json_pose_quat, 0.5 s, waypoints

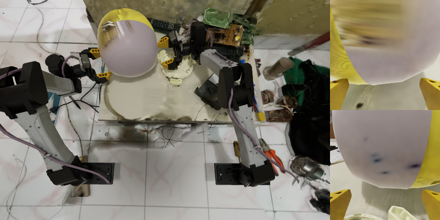R 517 16 65, -21 98 -3, 98 21 -1, 94. L 469 265 67, 33 -94 -1, -93 -33 -15, 94. Camera 91 -4 644, 27 0 -96, 0 -100 0
{"right": {"position": [0.517, 0.016, 0.065], "rotation": [0.544, -0.453, -0.558, -0.433], "gripper": 0.094}, "left": {"position": [0.469, 0.265, 0.067], "rotation": [0.364, 0.546, -0.452, 0.604], "gripper": 0.094}}

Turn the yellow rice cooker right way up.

{"right": {"position": [0.521, 0.004, 0.090], "rotation": [0.525, -0.424, -0.575, -0.462]}, "left": {"position": [0.469, 0.257, 0.057], "rotation": [0.365, 0.548, -0.451, 0.602]}}
